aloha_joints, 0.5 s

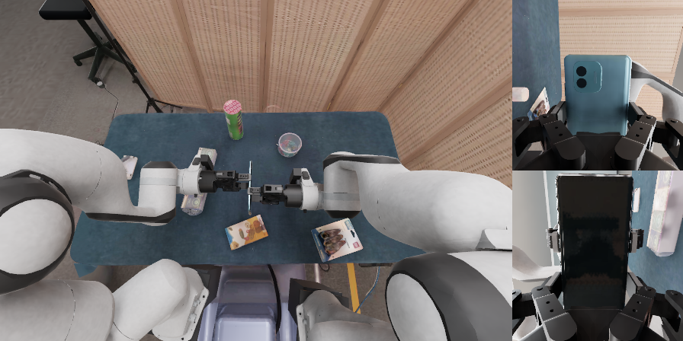R joints 4 10 3 -152 90 91 -116, 325 46 220, -12 99 0, -2 0 -100, 72. L joints 48 10 -37 -155 -84 94 27, 368 64 219, 13 -99 1, 1 1 100, 71. Camera 149 0 854, 38 6 -92, 15 -99 -1
[0.838, 0.168, -0.638, -2.714, -1.470, 1.641, 0.477, 0.84, 0.063, 0.168, 0.058, -2.659, 1.568, 1.580, -2.023, 0.84]

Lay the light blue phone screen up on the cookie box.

[0.838, 0.169, -0.638, -2.714, -1.470, 1.640, 0.477, 1.00, 0.065, 0.172, 0.056, -2.654, 1.561, 1.576, -2.021, 0.37]
